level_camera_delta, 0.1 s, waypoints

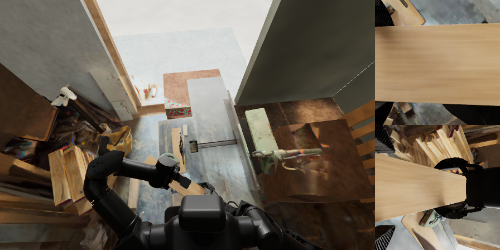R 33 1049 128, -75 48 45, 51 0 86, 105. L -105 1083 210, 0 100 0, -52 0 -86, 98. Camera 1181, -1 87 49, 100 1 0

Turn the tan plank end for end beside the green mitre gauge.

R503478502503500505500 L499501500500503500459
